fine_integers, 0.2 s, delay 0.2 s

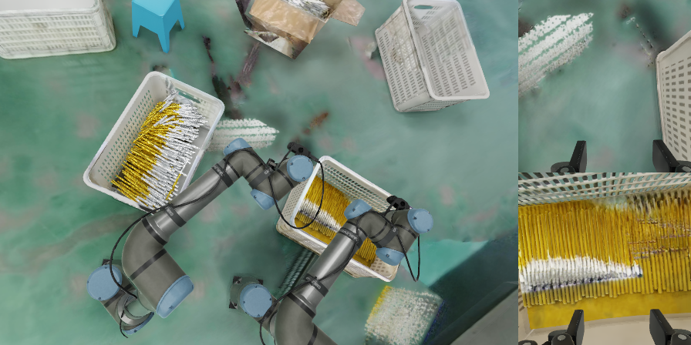R 347 -651 363, 7 -2 -100, -44 -90 -1, 60. L 481 -272 380, 23 -8 -97, -34 -94 0, 59. Camera 142 21 1503, 27 -18 -95, 13 -97 22
34731,-65120,36296,30524,-7156,1193,5960,48130,-27198,38032,30295,-5355,3784,5929

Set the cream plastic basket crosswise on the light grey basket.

34104,-67921,36370,30493,-7146,1494,5906,47748,-29065,37566,30268,-5379,3923,5885
